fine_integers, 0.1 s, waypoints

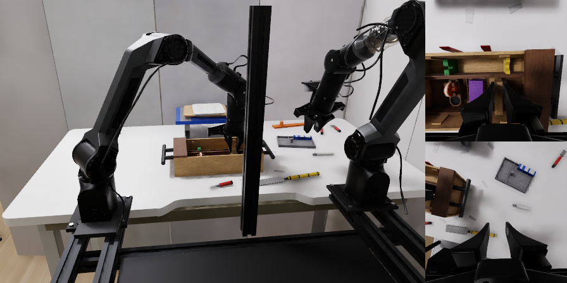R 231 -270 130, 32 9 -94, 27 -96 0, 31. L 280 -42 53, 27 -1 -96, -1 -100 1, 15. Camera -617 126 475, 91 -10 -40, -11 -99 0
23074,-27008,13002,-30242,-4105,-5193,3099,27971,-4170,5286,31008,-95,4215,1539

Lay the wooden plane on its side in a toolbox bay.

23074,-26995,13030,-30255,-4286,-5229,3170,28142,-3943,4017,31177,109,4193,0
